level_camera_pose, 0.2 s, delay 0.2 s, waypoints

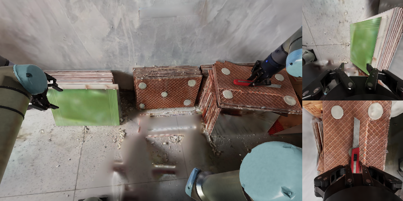R 521 535 425, 0 100 7, -8 7 -99, 29. L -382 539 309, 31 95 9, -3 -8 100, 79. Camera 869, 4 87 50, 100 -4 0
R630634356500600507492507401029 L404635327531595509497492600079

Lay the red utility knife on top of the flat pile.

R630636357500600507492507401048 L404635327531595509497492600080
